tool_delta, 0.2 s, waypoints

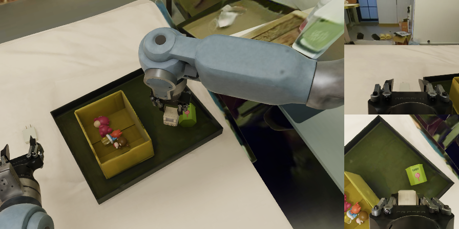R 0 758 498, 4 97 22, 98 1 -22, 35. L -364 743 400, -36 44 82, 91 -1 41, 55. Camera 892, 0 84 54, 100 0 0

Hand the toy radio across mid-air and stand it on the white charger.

R501487477503503490465 L500500500500500500501
